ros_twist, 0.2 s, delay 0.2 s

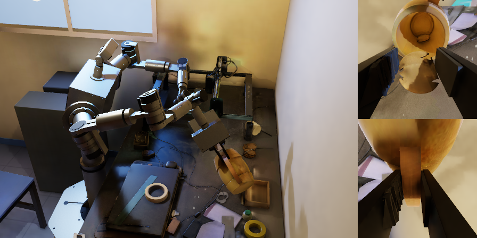R 583 -255 218, 56 -25 -79, 82 32 48, 19. L 552 -123 183, 57 -63 -54, -81 -54 -23, 48. Camera 510 -1498 1265, -9 82 -56, 99 10 0

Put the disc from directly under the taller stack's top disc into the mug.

right_twist: {linear: {x: 0.000, y: 0.000, z: 0.000}, angular: {x: 0.00, y: 0.00, z: 0.00}}
right_gripper: {position: 0.000}
left_twist: {linear: {x: 0.030, y: -0.044, z: -0.018}, angular: {x: 0.00, y: 0.00, z: 0.00}}
left_gripper: {position: 0.046}
